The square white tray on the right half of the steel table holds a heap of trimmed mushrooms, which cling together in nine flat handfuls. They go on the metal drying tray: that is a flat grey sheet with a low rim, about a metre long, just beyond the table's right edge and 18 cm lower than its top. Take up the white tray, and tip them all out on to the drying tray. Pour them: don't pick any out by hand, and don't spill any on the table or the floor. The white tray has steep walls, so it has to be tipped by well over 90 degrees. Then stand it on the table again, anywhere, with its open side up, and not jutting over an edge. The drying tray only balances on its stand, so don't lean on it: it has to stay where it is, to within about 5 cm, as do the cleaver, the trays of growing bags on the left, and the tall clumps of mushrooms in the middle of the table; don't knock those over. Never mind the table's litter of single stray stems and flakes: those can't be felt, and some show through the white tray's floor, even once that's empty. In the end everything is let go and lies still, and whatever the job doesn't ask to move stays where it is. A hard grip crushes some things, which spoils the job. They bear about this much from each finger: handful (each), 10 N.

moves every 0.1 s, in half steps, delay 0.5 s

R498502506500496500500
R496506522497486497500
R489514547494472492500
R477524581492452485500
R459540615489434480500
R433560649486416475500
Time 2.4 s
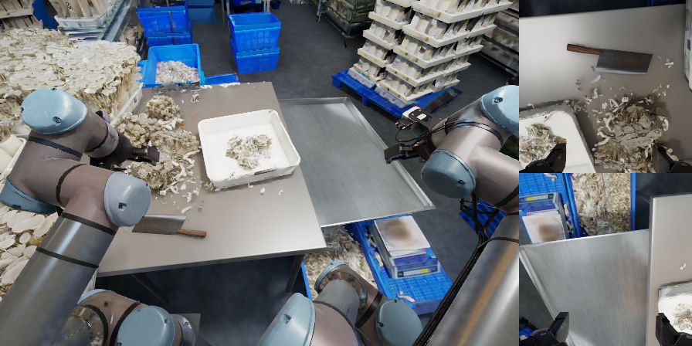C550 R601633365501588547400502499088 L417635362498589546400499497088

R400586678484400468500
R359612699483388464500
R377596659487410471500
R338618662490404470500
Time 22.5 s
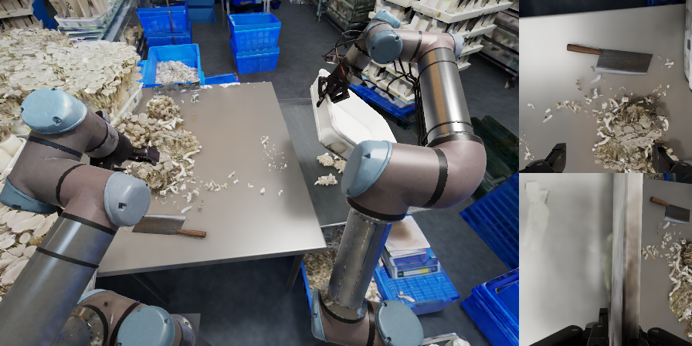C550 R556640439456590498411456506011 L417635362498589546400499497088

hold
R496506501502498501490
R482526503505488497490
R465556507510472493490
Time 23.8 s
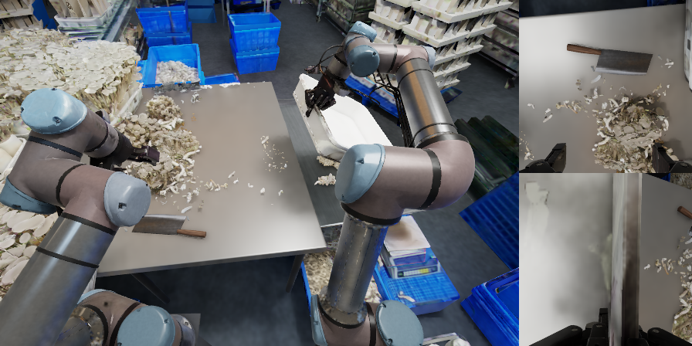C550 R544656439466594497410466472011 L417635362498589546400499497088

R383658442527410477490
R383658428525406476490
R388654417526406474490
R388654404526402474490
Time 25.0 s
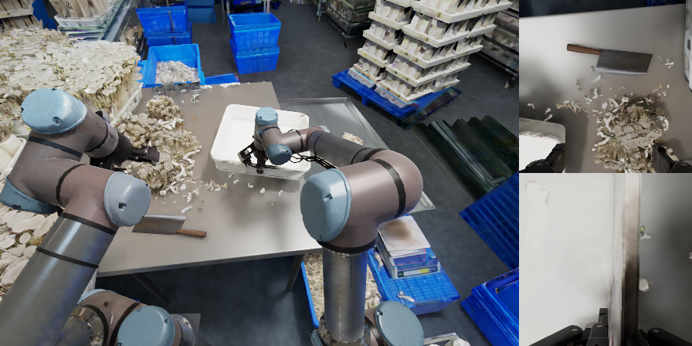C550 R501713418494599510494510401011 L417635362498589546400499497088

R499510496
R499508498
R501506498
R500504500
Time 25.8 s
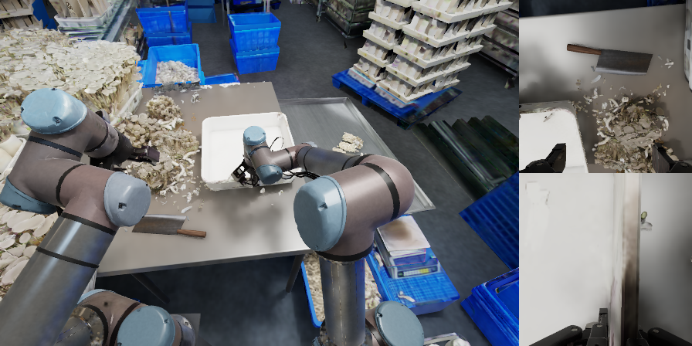C550 R496721411498599515514515402011 L417635362498589546400499497088

hold
R500502500
R500506500
R500510500
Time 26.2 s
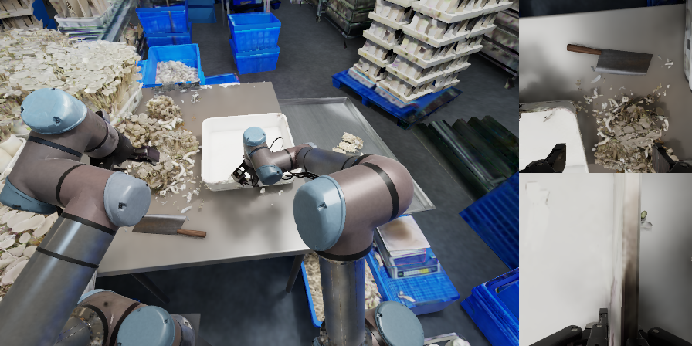C550 R496721411498599515514515402011 L417635362498589546400499497088

R500514500
R500514500
R500514500
R500514500
R500512500
R501512498
R501510498
R501510498
R501510498
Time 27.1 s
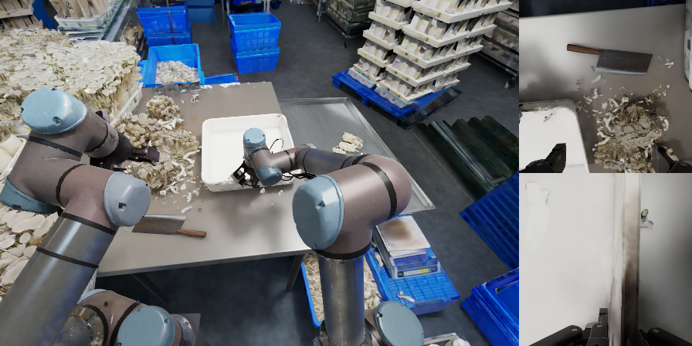C550 R496723411498599515514515402011 L417635362498589546400499497088

R500510500
R500510500
R500510500
R500510500
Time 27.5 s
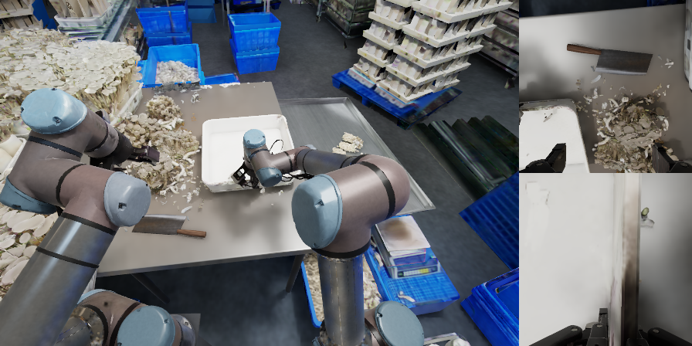C550 R496724411498599515514515402011 L417635362498589546400499497088

R501510498
R501508498
R501506498
R501504498
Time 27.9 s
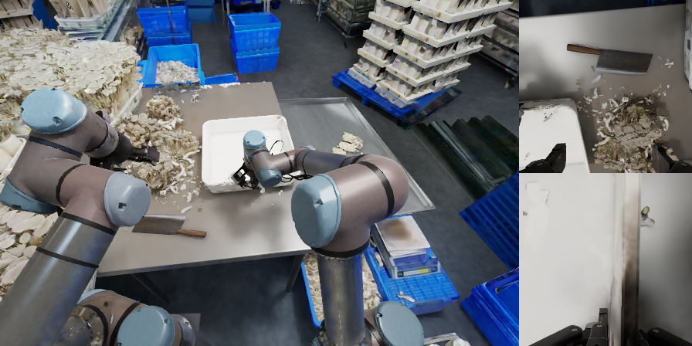C550 R496725411498599515514515402011 L417635362498589546400499497088

hold
hold
hold
R500500500500500500540
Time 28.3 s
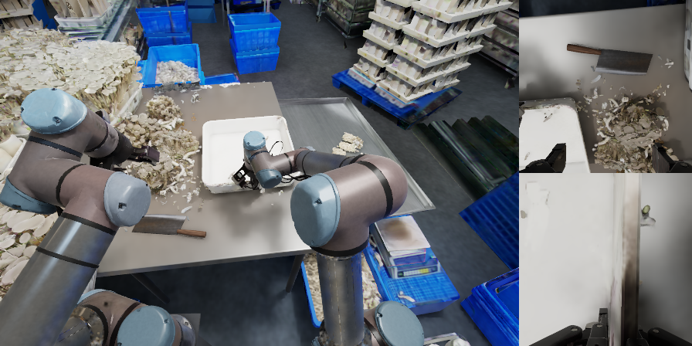C550 R496726411498599515514515402011 L417635362498589546400499497088

R500500500500500500540
R501488498500500500540
R501476496500500500540
R502466492498500499540
R503456490498500499540
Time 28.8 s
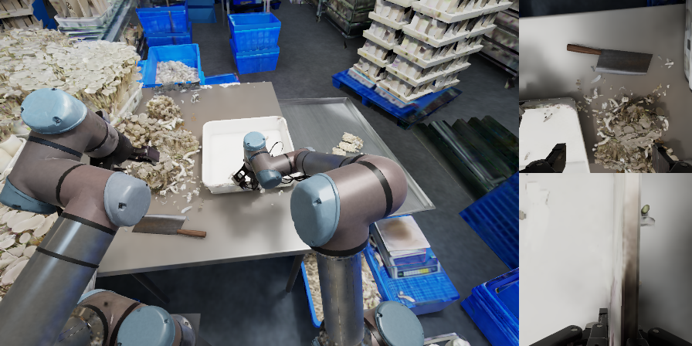C550 R496727411498599515514515402011 L417635362498589546400499497088

R501452490500500500539
R501450490500500500537
R501448490500500500531
R501450490500500500518
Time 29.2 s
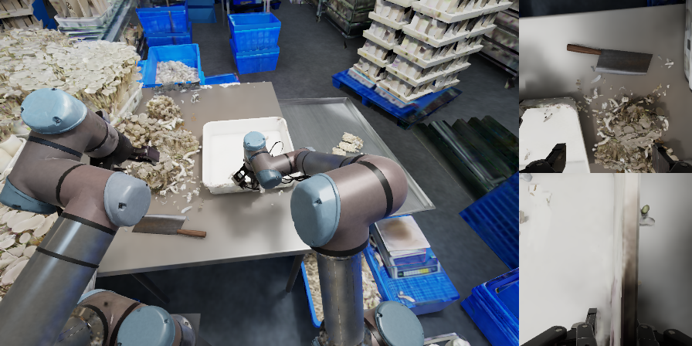C550 R496726411498599515514515402041 L417635362498589546400499497088

R501450488
R501450488
R501450488
R501448488
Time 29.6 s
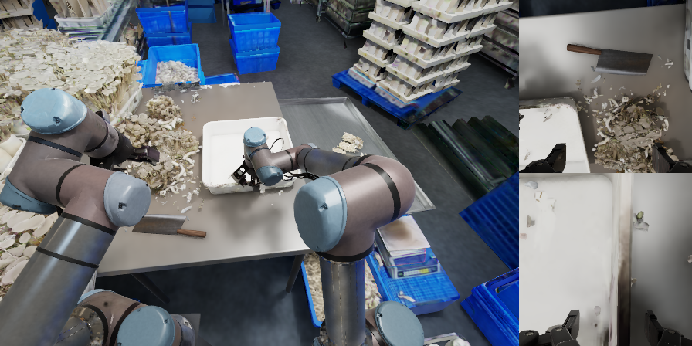C550 R496721410498599515514515402076 L417635362498589546400499497088

R501448488
R501448488
R501448488
R501450488
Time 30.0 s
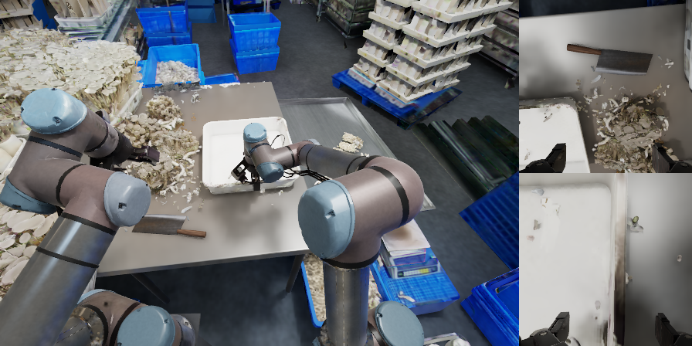C550 R496715409498599515514515402087 L417635362498589546400499497088

R500462492
R500474494
R499484496
R501490498
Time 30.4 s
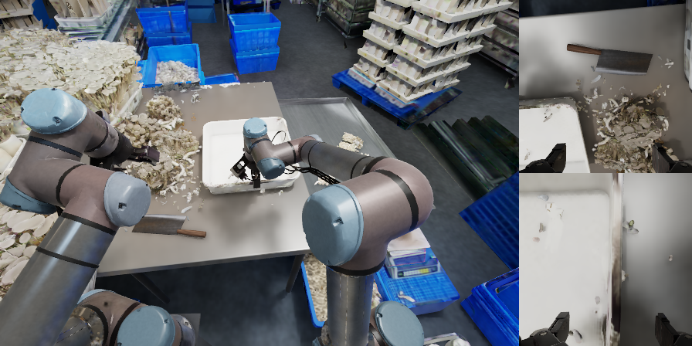C550 R497709408498599515514515402087 L417635362498589546400499497088

R501494498
R501496498
hold
hold
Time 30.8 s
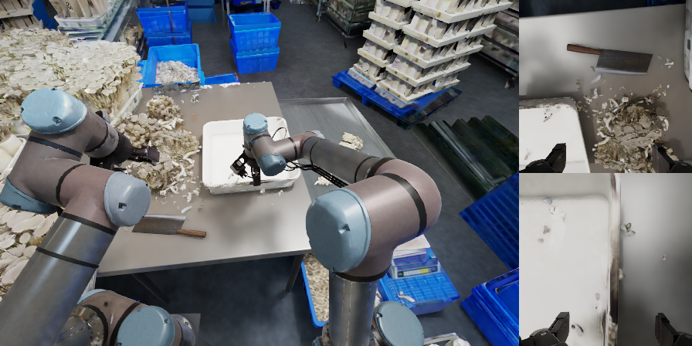C550 R497704407498599515514515402087 L417635362498589546400499497088

hold
hold
hold
hold
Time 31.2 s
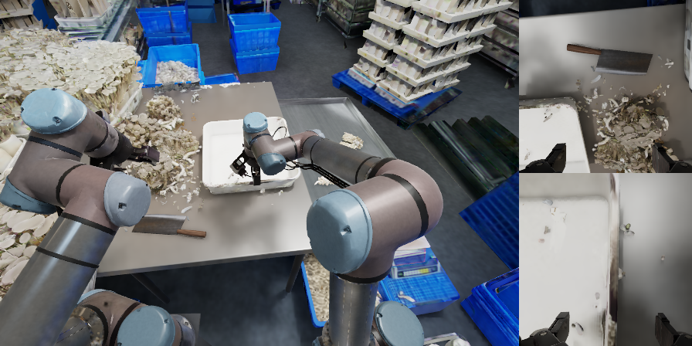C550 R497703406498599515514515402087 L417635362498589546400499497088

hold
hold
hold
hold
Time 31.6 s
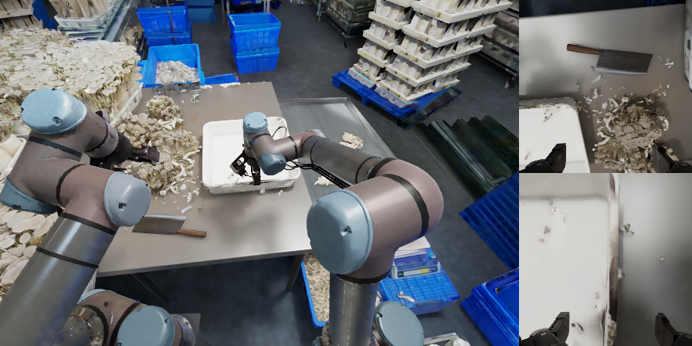C550 R497703406498599515514515402087 L417635362498589546400499497088

hold
hold
hold
hold
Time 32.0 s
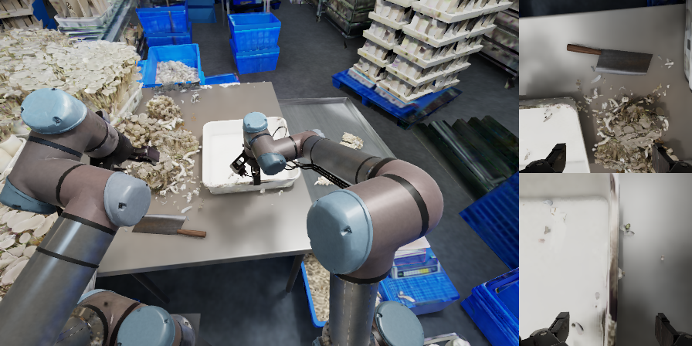C550 R497703406498599515514515402087 L417635362498589546400499497088

hold
hold
hold
hold
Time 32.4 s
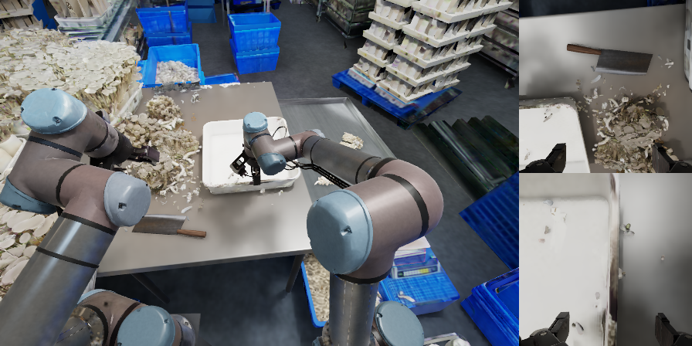C550 R497703406498599515514515402087 L417635362498589546400499497088

done
